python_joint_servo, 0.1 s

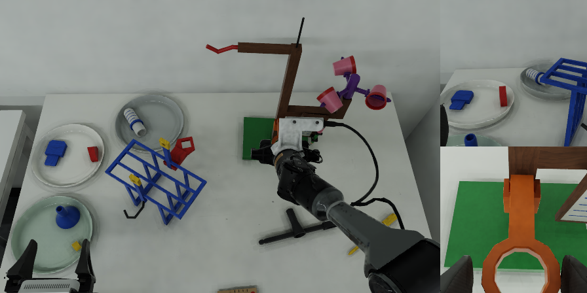R joints 31 103 -65 -59 26 81, 439 -135 126, 72 -3 -70, -4 -100 0, 54. L joints -2 -1 0 5 9 -7, 185 298 199, 100 1 -8, 1 -100 -2, 89. Camera -12 5 912, 50 0 -87, 0 -100 0
right.servo_j([0.533, 1.801, -1.136, -1.029, 0.458, 1.409])
right.gripper.move(0.054)
left.servo_j([-0.040, -0.011, 0.004, 0.080, 0.152, -0.122])
left.gripper.move(0.089)

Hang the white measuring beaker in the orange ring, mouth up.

right.servo_j([0.534, 1.796, -1.141, -1.037, 0.472, 1.426])
right.gripper.move(0.055)
